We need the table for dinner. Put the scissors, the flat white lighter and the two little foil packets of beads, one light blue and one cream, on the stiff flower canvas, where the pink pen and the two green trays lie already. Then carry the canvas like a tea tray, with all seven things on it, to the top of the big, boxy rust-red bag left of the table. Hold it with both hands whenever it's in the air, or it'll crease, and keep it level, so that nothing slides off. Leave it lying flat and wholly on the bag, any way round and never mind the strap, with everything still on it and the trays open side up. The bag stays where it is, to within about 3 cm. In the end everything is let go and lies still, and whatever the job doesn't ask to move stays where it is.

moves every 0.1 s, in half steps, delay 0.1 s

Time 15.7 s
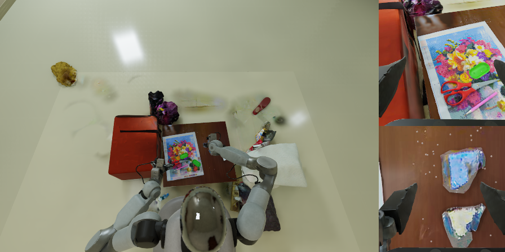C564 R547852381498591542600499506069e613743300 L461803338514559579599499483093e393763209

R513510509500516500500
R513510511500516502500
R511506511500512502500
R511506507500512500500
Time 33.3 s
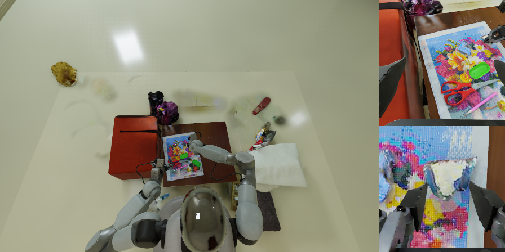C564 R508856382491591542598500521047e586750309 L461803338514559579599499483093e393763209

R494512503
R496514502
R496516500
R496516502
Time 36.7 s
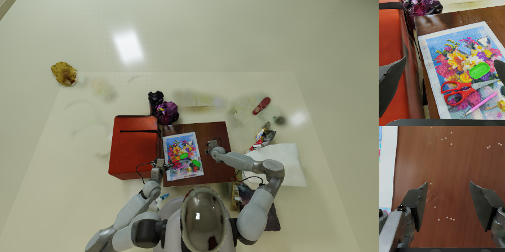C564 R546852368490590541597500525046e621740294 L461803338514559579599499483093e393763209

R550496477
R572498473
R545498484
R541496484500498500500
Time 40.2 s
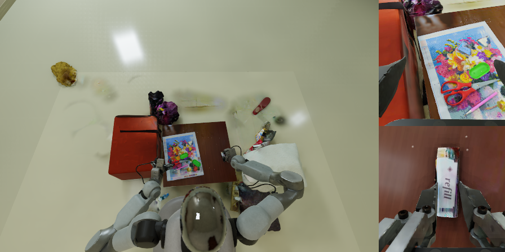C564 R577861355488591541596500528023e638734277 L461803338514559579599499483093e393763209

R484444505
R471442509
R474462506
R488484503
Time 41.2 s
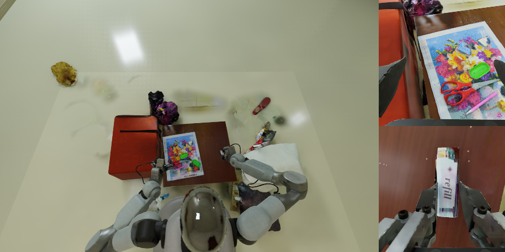C564 R573851356489590541596500527023e639731277 L461803338514559579599499483093e393763209

R428502506500504500490
R434500506
R434500506
R435502510500504500490
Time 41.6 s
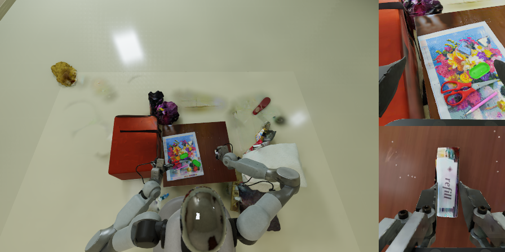C564 R562851357490591541597499525023e633735283 L461803338514559579599499483093e393763209

R424502509
R425502511502502502490
R429504510502504500490e458538526
R428504508e456540526
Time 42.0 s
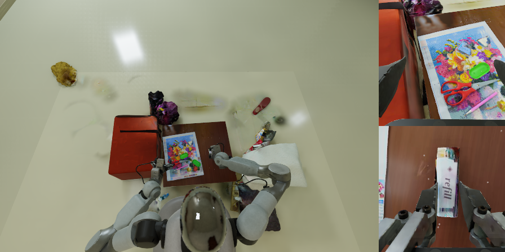C564 R548852358491590542597499523023e625740290 L461803338514559579599499483093e393763209

R424504507498504502490
R429502510
R429502512500504500490
R429504510
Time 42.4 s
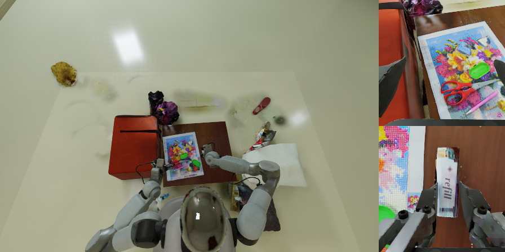C564 R533852360492591542598499520023e616746296 L461803338514559579599499483093e393763209

R430506508500504502490
R441506509e453534512
R463504507e468526505
R470510505500502500490
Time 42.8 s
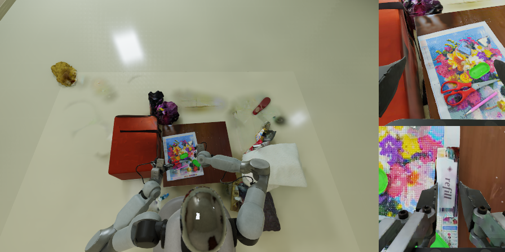C564 R521853361492590542598500519023e606751300 L461803338514559579599499483093e393763209

R476516506
R476518504
R482514506502502500490
R484510503
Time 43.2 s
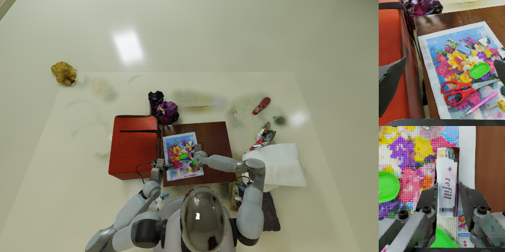C564 R516856362492590542598500518023e601754301 L461803338514559579599499483093e393763209

R488508501
R494510503
R498514502
R498518500
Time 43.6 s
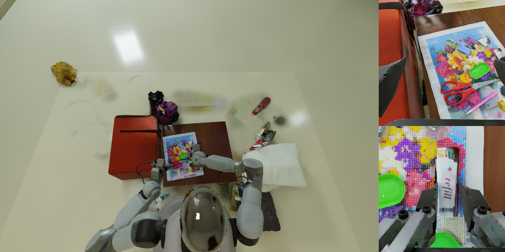C564 R514858362493590543599500517023e599756301 L461803338514559579599499483093e393763209

R496516500
R496508500500502500518
R498502500500502500518
R498500500500500500516
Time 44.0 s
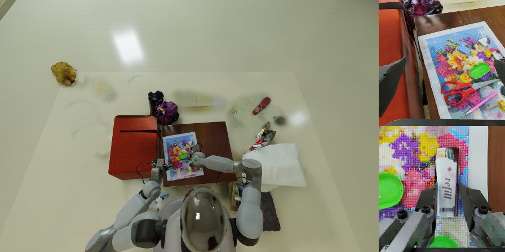C564 R513860362493590543599500517029e598757301 L461803338514559579599499483093e393763209

R498500502500500500506
hold
hold
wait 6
R502490496498500500500 L501514494498498498468
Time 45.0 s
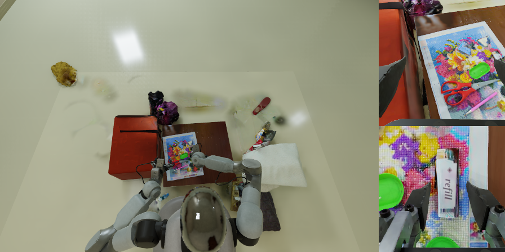C564 R513860362493590543599500517040e597757301 L461803338514559579599499483093e393763209

R503478492496500502500 L501526488498496498468
R509472483496500502520 L502552476496492496475e490488501
R512474475496500502520 L503566468494490497491e492490501
R510480473496498504515 L503566468492492499500
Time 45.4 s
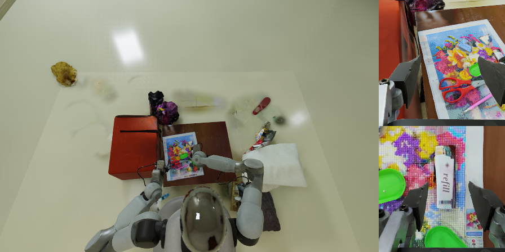C564 R514856360492591540599501516050e600755301 L461809336512560579599497488062e393763208

R511482469496498504505 L503564470492490497500
R515486461494500505500 L503568468491488495500
R516486454494500505500 L505574463491488495500e516512482
R511492471 L502546476496494498500e505504493
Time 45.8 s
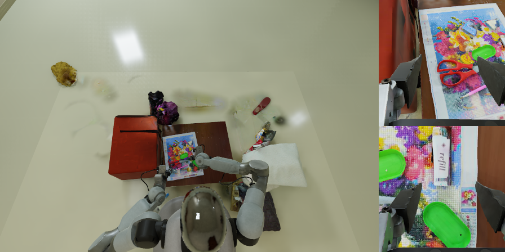C564 R517853353489592537598505517059e606753298 L462821330508563577600494495061e396765205

R513500467496500502500 L502546476496494498500
R516502452494500503500 L503558472494490497500
R523506442492500505500e539510464 L505576461491488495500
R513504461e526510474 L500546478496494496500
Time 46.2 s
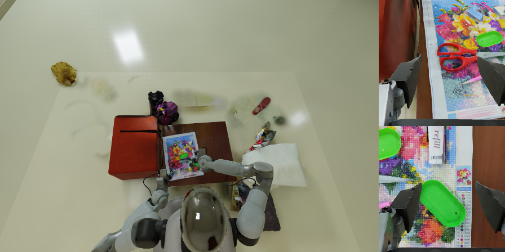C564 R520853346487593534598507516059e612753295 L463832325504566575600491502061e399767202

R513506467 L502548476494494499500
R513504463498498504500 L501556472494490497500
R520512450494498505500 L505574461491490495500
R513508467 L502548476494494499500
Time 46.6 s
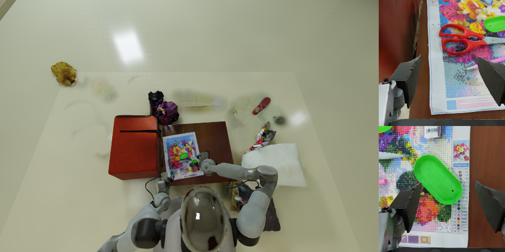C564 R523854338485594532598510517059e617754290 L463842320502568573599489508061e403770199

R504510480 L502546480496494498500
R503514484 L502548482498494498500
R508518481498500500500 L502554476496494498500
R507514485 L500544480496494498500
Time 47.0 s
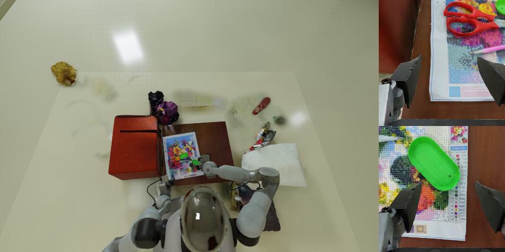C564 R525856334484594530598511517059e619754288 L463851316500570572598488513061e407772197

R505512491 L501536488
R503512492 L501530492
R505512493 L502524496
R504510496498500500500 L502518498
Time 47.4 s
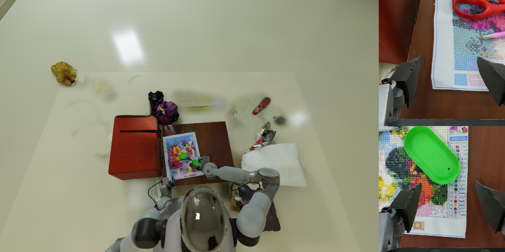C564 R525858332484594530598512517059e619755287 L464858313499571571598487515061e409774196

R504510498 L502516500498498500500
R504506498e503508492 L502512500
R502508496e501510490 L502510500
R502510498 L500514498
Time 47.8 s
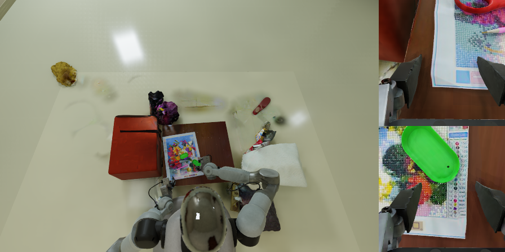C564 R525860332483594529598512517059e619756286 L464861313498571570598487516061e410775196

R504508500 L502510500
R502504500 L500508500
R502506500 L502510498
R502506500 L502510496
